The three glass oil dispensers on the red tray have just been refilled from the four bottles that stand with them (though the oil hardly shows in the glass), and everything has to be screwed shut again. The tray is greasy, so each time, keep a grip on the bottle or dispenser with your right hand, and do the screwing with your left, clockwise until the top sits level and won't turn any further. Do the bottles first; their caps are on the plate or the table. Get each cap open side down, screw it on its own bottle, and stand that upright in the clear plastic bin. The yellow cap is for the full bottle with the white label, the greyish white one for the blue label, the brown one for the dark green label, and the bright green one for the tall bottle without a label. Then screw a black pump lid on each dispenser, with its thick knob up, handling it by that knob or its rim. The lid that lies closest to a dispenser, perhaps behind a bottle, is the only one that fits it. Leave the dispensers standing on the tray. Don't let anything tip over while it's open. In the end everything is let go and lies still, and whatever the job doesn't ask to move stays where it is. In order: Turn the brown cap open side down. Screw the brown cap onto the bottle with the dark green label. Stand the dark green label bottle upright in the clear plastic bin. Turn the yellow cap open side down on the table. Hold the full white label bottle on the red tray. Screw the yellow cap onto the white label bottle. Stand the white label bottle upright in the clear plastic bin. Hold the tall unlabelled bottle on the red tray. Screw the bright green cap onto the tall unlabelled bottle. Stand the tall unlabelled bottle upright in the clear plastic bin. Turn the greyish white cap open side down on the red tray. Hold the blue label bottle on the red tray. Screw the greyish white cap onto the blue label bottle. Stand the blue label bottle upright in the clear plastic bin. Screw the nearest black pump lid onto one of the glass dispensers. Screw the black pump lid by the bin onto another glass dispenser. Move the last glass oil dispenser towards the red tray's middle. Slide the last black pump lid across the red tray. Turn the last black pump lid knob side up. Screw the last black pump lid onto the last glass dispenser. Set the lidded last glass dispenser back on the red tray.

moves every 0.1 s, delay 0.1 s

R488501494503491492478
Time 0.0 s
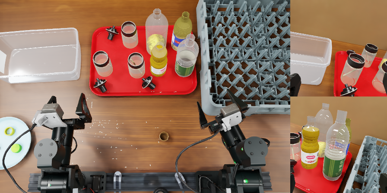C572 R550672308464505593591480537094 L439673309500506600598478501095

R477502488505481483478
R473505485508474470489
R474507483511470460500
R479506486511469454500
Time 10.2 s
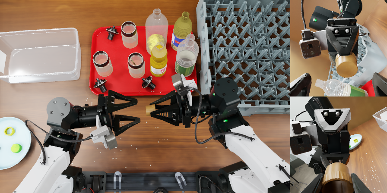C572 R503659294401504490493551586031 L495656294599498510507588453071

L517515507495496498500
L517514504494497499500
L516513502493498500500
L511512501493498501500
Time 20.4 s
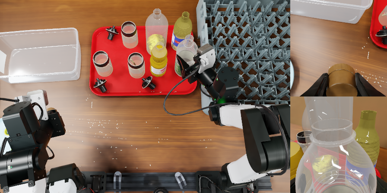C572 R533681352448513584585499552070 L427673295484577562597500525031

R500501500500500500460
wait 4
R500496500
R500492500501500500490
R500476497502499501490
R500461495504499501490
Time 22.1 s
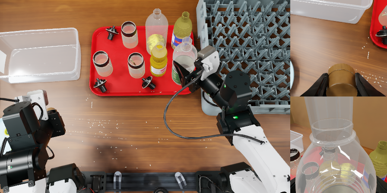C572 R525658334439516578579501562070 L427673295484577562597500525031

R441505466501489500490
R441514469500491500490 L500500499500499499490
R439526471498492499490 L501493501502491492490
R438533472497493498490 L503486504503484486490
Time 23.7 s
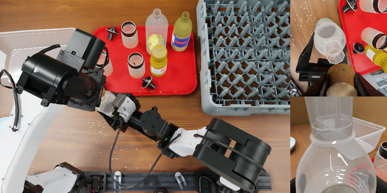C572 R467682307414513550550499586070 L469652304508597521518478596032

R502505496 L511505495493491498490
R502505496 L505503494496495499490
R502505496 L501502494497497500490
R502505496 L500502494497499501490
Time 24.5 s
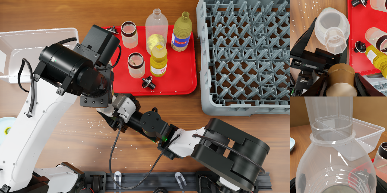C572 R467682307415512551551499586070 L473654304508599515506484599032

R501505498
R501504498
R501504498
R501504498
R501504499
R501504499
R501504499
R501504500
R500504500
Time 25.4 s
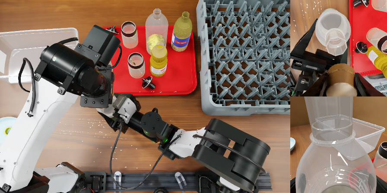C572 R467682306415512551551499586070 L473654304508599514506485599031

R500503500
R500502500
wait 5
L498501500
L497501500499499500490
L492503500498497500490
L487505500497495501490
L484508501496493502490
L481510501495493503490
L485510500495494503490
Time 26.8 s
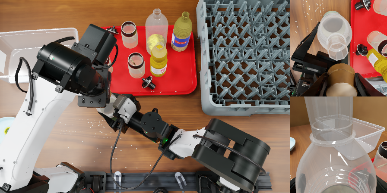C572 R467682306415512551551499586070 L471655304507599512502487599031

L488510500496496502490
L492508500497497502490
L493506500498498501490
L494505500
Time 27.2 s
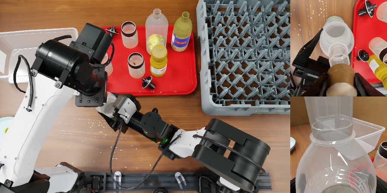C572 R467682306415512551551499586070 L469656304505599510500490600031

L495504500
L495504500
L495504500
L496503500
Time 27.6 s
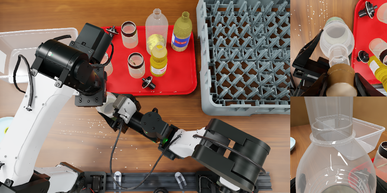C572 R467682306415512551551499586070 L468657304505599509499491600031

L498501499
hold
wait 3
L500501500500500500508
L500503500499500501500
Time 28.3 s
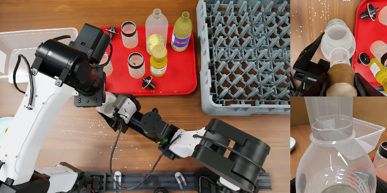C572 R467682306415512551551499586070 L467658304504600508498492600031

L500508500497500501500
L500513501496500502500
L500517501495500503500
L501520502494500503500
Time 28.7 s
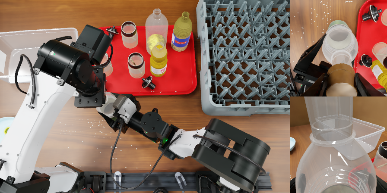C572 R467682306415512550551499586070 L467659303503600506498494600032

L501519500493501503500
L501515500494503502500
L501510501496515502500
L501510501496527502500
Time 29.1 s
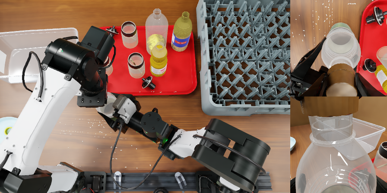C572 R467682306414512550551498586070 L467663304501600502500498600032

L501510501497545502500
L501510501497558502500
L500510500497568503500
L500509500497573503500
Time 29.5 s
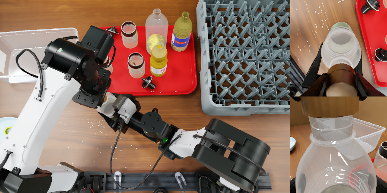C572 R467682306414512550551498586070 L466663304501600502540497592032

L500509500497575503500
L500509501497576503500
L500509501497576503500
L500508502497577503500
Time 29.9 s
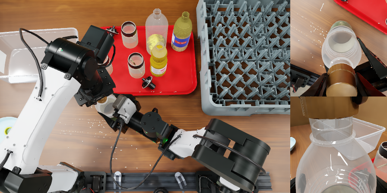C572 R467682306414512550551498586070 L466664304502600503590497543032

L501509502497577504500
L500507502498577503500
L500505502499576503500
L500504502500577502500
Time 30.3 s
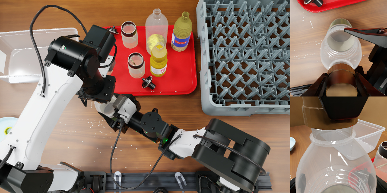C572 R467682306415512551551499586070 L466665305502600500596498471032

L500503502500577502500
L500503502500577503500
L500503502501577503500
L500502502501577503500
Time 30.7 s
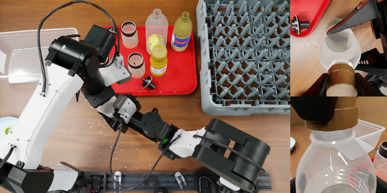C572 R467682306415512551551499586070 L467665306503600499545498410032

L500502502501578503500
L500502502501579503500
L500502502501578503500
L500502501501578503508
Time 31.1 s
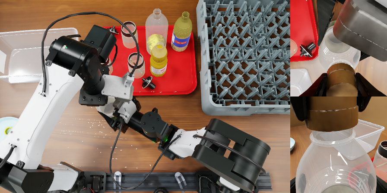C572 R467682306415512551552500586070 L467665307502600499487500401033

L500502501500565502500
L501502500500551502500
L502502499499533501500
L503502498499522501500
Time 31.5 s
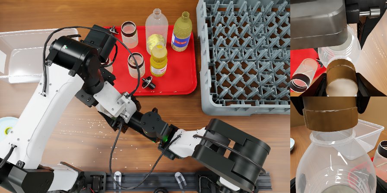C572 R467682307415512551552500586070 L467665307500600501437501423033

L503502498499514501500
L503502498498510501500
L503502498498507501500
L503502498498506500500
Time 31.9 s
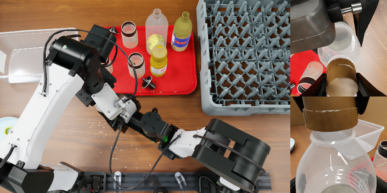C572 R467682306415512551552500586070 L467665308500600501428501431033

L503502498498504500500
L503502498
L503502498
L503501498
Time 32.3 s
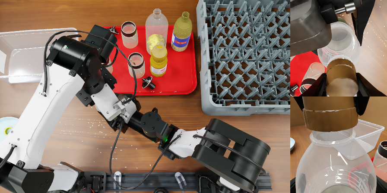C572 R467682306415512551551499586070 L467665307499600501425500434033

L503501499
L503501499
L503501499
L502501499
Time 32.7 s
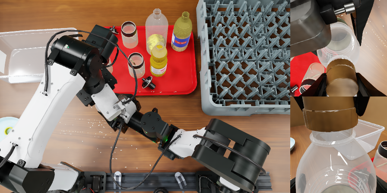C572 R467682306415512551551499586070 L467665307499600500425499434033

L503501499
L502501499
L502501499
L502501500
L502501500
L502501500500499499527
L502501500500499499527
L500499501502499500515
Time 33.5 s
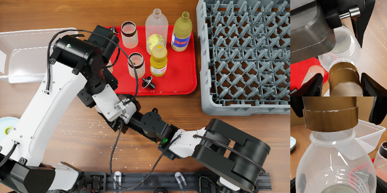C572 R467682306414512550550498587070 L468666306500600497424498435052

R501501502 L497496502503498501500
R502501503498502501490 L496496502504498501500
R502501503497502501490 L496496503504499501500
R502502503497502501525 L496496502503497501500
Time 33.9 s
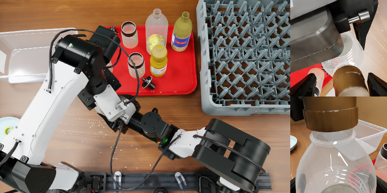C572 R467682305414512549549497587070 L469667306500600496424498435060

R502501503498502501525 L496495501503496501500
R504499501498502502521 L492489502506487500500
R502474502502502508500 L488484503508479498500
R511464497503502509500 L479477500511463496500
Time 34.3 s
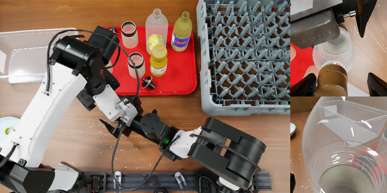C572 R469690304415522548549498587093 L468665306500600499428499430060

R520458493504502510500 L469472498512450494500
R532449490505504511500 L460481488511439493500
R539449488504505510500 L455492479508432492500
R545454491503507507500 L454512475505429492500
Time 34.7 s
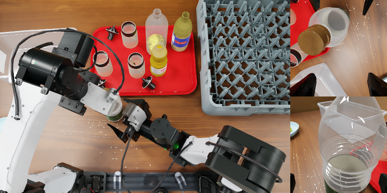C572 R479687298415523548549499587093 L455658302504599514478514403060

R548457495502510506500 L456524477504429491500
R549462501501512505500 L456531484505430490500
R549465503501512504500 L455532491507431490500
R549469504501512502500 L458527496509440491500
